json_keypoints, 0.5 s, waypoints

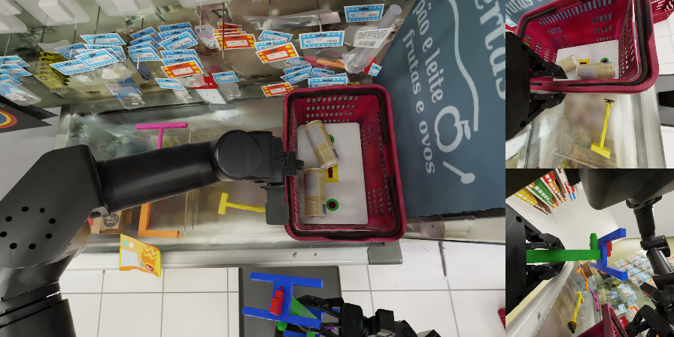R 94 -21 137, 19 98 -2, 89 -18 -41, 29. L 471 -18 176, 20 -18 -96, 3 98 -17, 32. Camera 296 -6 882, 24 12 -96, -1 -99 -13
{"right": {"points": [71.3, -139.1, 140.3, 72.3, -16.8, 147.4, 115.9, -25.7, 127.5]}, "left": {"points": [446.6, 2.7, 291.2, 471.7, 7.1, 171.1, 470.3, -43.9, 180.1]}}

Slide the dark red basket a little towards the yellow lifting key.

{"right": {"points": [71.4, -139.1, 140.4, 85.2, -19.5, 141.6, 103.1, -23.2, 133.4]}, "left": {"points": [445.5, 5.1, 291.6, 470.2, -5.7, 174.3, 469.6, -25.4, 177.7]}}
